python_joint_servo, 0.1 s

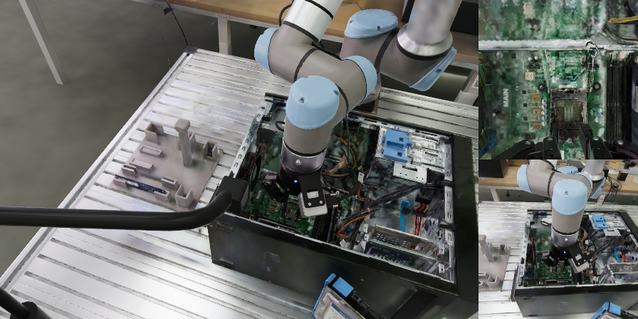R joints 67 -79 123 -136 -89 -23, 484 -55 56, 0 0 -100, -2 100 0, 27. Camera 929 -8 721, -61 -23 -76, -35 94 0
arm.servo_j([1.175, -1.370, 2.147, -2.379, -1.549, -0.401])
arm.gripper.move(0.027)

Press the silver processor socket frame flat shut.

arm.servo_j([1.175, -1.365, 2.150, -2.385, -1.550, -0.406])
arm.gripper.move(0.028)
